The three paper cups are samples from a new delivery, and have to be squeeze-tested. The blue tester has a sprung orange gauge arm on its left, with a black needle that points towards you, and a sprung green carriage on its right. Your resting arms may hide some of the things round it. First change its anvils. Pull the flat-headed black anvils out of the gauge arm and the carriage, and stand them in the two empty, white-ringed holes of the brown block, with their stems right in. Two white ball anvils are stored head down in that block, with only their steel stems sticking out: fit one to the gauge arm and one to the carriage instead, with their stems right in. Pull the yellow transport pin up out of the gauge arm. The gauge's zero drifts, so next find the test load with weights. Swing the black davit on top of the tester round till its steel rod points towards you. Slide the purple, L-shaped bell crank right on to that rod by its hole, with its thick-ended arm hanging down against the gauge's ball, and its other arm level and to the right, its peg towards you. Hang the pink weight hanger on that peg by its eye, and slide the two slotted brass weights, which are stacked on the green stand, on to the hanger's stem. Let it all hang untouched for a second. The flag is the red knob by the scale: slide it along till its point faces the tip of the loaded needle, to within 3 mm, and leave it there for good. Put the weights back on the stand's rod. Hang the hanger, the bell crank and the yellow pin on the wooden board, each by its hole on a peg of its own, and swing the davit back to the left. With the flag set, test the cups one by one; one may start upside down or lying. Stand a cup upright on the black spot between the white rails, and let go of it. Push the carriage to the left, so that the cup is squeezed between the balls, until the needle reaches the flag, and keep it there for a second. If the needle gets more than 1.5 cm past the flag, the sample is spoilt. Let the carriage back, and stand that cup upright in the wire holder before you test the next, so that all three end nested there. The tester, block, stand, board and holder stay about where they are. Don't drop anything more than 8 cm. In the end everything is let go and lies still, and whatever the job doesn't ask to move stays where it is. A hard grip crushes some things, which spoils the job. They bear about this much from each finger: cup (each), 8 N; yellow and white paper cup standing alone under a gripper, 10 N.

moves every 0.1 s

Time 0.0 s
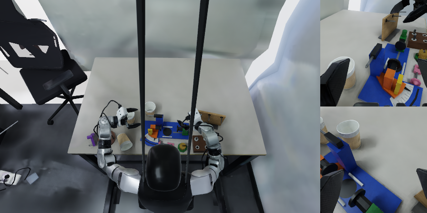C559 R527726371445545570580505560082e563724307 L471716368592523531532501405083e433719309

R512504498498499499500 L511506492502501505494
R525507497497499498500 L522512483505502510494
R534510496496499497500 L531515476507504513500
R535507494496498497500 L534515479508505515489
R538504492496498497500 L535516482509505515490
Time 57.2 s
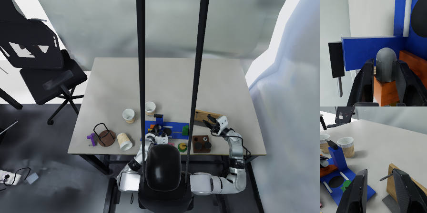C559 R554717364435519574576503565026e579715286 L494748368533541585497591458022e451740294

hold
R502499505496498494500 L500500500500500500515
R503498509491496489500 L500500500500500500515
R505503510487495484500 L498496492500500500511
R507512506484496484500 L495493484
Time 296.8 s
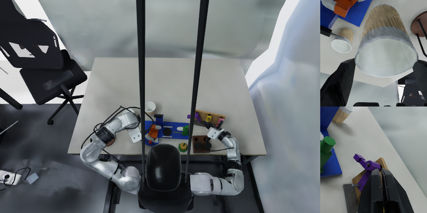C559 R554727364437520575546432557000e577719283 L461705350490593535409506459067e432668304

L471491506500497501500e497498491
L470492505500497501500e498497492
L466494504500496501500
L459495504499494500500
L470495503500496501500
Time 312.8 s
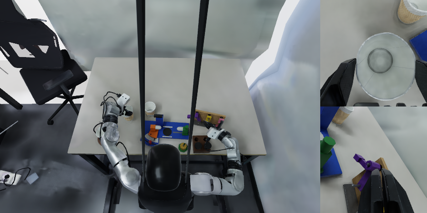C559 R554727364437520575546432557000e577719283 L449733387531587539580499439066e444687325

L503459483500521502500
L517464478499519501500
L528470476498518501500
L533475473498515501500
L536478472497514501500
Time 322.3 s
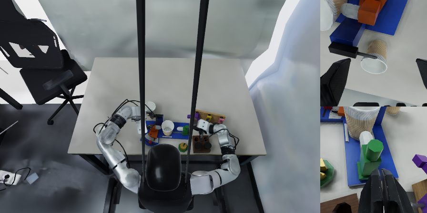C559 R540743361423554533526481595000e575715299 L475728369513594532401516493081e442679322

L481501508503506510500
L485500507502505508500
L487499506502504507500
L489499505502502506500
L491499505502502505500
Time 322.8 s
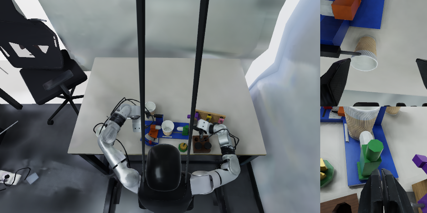C559 R540743361423554533526481595000e575715299 L469729372504594534400505500081e444679323

L492500505501502504500
L492499504501502504500
L492499504501502504500
L495500503501501503500
L497499502
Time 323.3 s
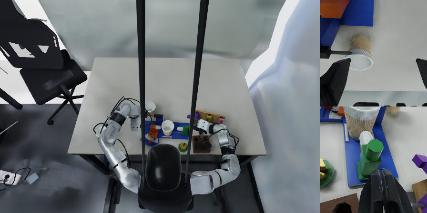C559 R540743361423554533526481595000e575715299 L467729373500593536400500502081e444679323

hold
hold
hold
R491500500
R483500500
R477500500
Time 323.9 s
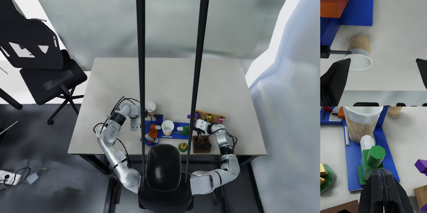C559 R537743361423554533526481595000e575716299 L466729373500593536400499502081e444678323

R477500500
R478500500
R477499499
R479499499
R485499499
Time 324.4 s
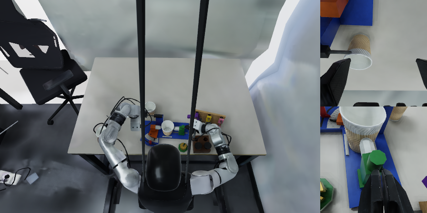C559 R530743362424555534528481594000e574717301 L466729373500593536400499502081e444678323

R487499499
R488499499
R487499499
R487498498
R486498498
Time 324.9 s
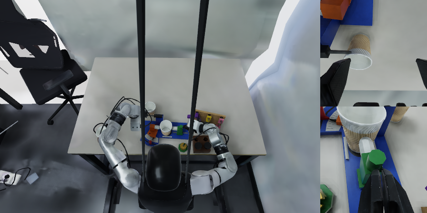C559 R528744363424556534528481594000e573717301 L466729373500593536400499502081e444678323

R485498498
R487498498501498502500
R489497497501497502500
R490497497501497502500
R490497497501497502500
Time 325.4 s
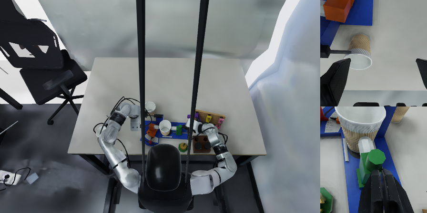C559 R527744363425556534529481594000e573717302 L466729373500593536400499502081e445678323

R490497497501497502500
R491497497501497502500
R491497497501497502500
R491497497501497502500
R491497497501497502500
R491497497501497502500
R491497497501497502500
R491497497501497502500
R491497497501497502500
R491497497501497502500
R491497497501497502500
R491497497501497502500
R491497497501497502500
R491497497501497502500 L514495496500499500500
R491497497501497502500 L527489492500497500500
R491497497501497502500 L539486488500496499500
R491497497501497502500 L529492490499497499500
R491497497501497502500 L529498489499497499500
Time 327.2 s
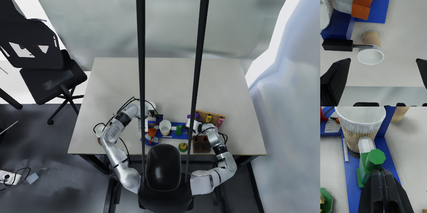C559 R527744363425556535529481594000e573717302 L476724371498593538400498498081e447676324

R491497497501497502500 L533501488500496499500
R491497497501497502500 L541500486500495499500
R491497497501497502500 L530500490500497499500
R494497497501497502500 L529504491500497499500
R497497497501497502500 L531509490500496499500
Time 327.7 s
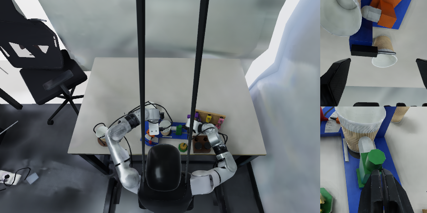C559 R527744363425556534529481594000e573717302 L489725367495592538400498492081e453675326

R500497497501497502500 L540512488501495499500
R499497497501497502500 L527508491500496499500
R501497497501498502500 L525512492500496499500
R502497497 L526518492500496499500
R504497497 L533524489500496499500
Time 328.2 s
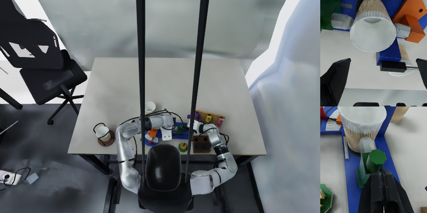C559 R528744363424556534528480594000e573717301 L503731362493592539401498488081e463676328

R503497498 L521517493500496499500
R506497498 L509509497
R509497498 L501503500
R515498498 L500503499
R519499498 L500503499
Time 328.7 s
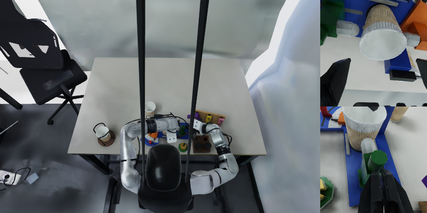C559 R532743362423555533526480594000e574716300 L507734361493591540401499485081e467678329

R524499499 L500502499e502496499
R527498499 L500503499e502496498
R525492501507503501500
R522486502514506501500
R518481504520508501500
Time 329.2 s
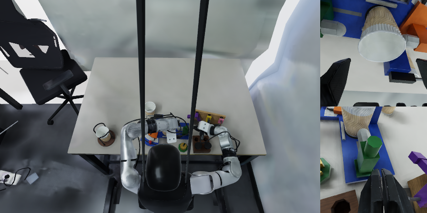C559 R542742361425552541530473591000e576716295 L507734361493592539401498485081e468677329

R515476505523507502500
R515475506523507502500
R516475506523508501500
R516477505521508500500
R514480504518507500500
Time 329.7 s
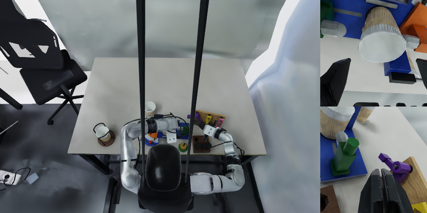C559 R549734363430535563541448575000e578717288 L507735361493592539401499485081e468677329

R512483503515505500500
R507489501510503500500
R506492501508503500500
R507494501507504500500
R508493501507504500500
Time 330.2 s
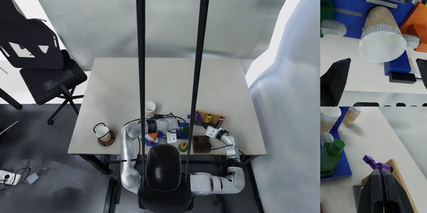C559 R552730364434526570544437564000e578717285 L507734361493592539401499485081e468677329

R508493501508504500500
R508493501508504500500
R507496500506503500500
R505497499503502500500
R504499499
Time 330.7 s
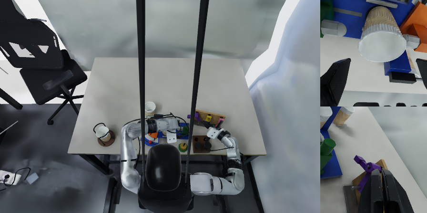C559 R554727364436520575546432557000e577718284 L507734361493592539401499485081e468677329

R503501499
R502501499
R502501499
R502501499
hold
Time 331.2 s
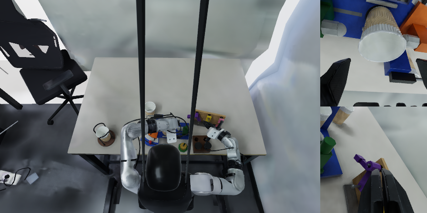C559 R554728364437520575546432557000e577718284 L507734361493592539401499485081e468677329

hold
hold
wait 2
L499508504
L498514506501500499500
L498518508
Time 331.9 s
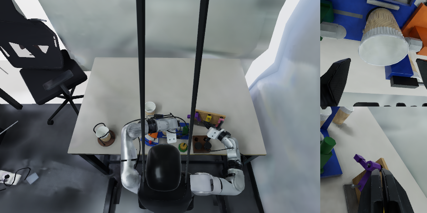C559 R554728364437520575546432557000e577718284 L507737361494592538401500485081e468679329

L497512506
L498510506
L498510505
L498511505
L498510505
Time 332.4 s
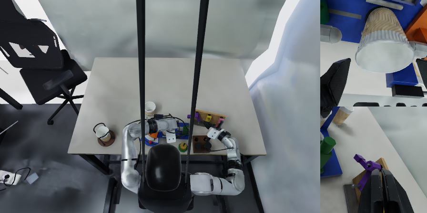C559 R554728364437520575546432557000e577718284 L507741363494592539401500485081e469681330

L498507504
L498507503
L498507503
L499505501
L499502500
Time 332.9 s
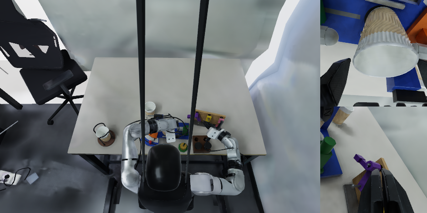C559 R554728364437520575546432557000e577718284 L506743364494592539401500484081e469683331

L499501499500500500495
L499501500500500500495
L499501500500500500495
L499501500500500500495
L499501500500500500495
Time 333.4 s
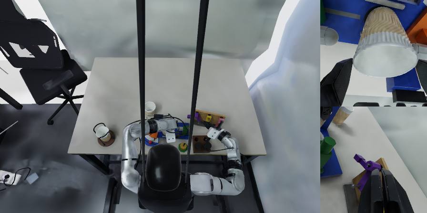C559 R554728364437520575546432557000e577718284 L506743364494592539401500484073e469683331

hold
hold
hold
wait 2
L500500500500500501495
L500500500500500501495
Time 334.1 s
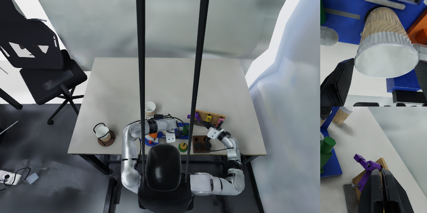C559 R554728364437520575546432557000e577718284 L506744364494592539401500485070e469683331

hold
hold
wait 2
L500500500500500500495
L500500500500500500495
hold
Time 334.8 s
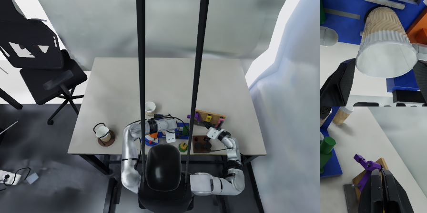C559 R554728364437520575546432557000e577718284 L506744365494592539401500485067e469683330

hold
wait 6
L500485500
L500470500
L501458499
L502456499
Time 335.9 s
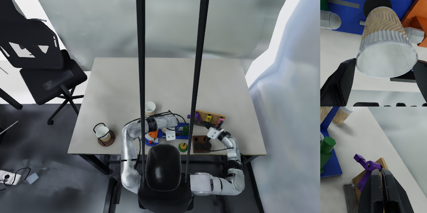C559 R554728364437520575546432557000e577718284 L506734365492591540401498485066e468678329

L498458481499498499500
L494460463499497499500
L484468461499495499500
L476477470498494499500
L471482480498493499500
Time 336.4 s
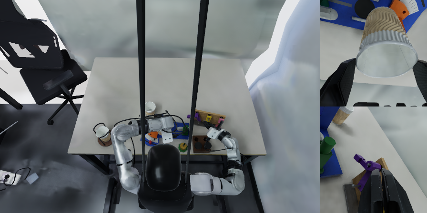C559 R554728364437520575546432557000e577718284 L498719355490591540403499477066e459668323

L469483490499493499500e476484481
L467484497500494500500e478487481
L463486503499494500500
L475494502498496500500
L475492504499497500500
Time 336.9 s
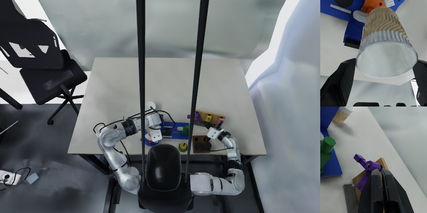C559 R554728364437520575546432557000e577718284 L484712355487592538405499469066e448664316

L471489507500495500500e487496487
L463485509500494500500e485496485
L475491506499496500500
L474494505498496500500
L470490506499495500500
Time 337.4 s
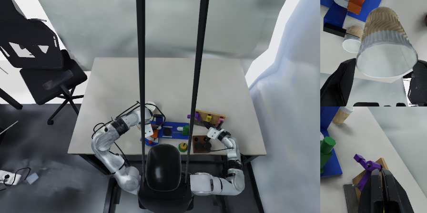C559 R554728364437520575546432557000e577718284 L472708358484592537407499462066e443663312

L462487508500494500500
L474491507500496500500e496497492
L473491506501496500500e497496492
L468492505500495500500
L461492504499494499500
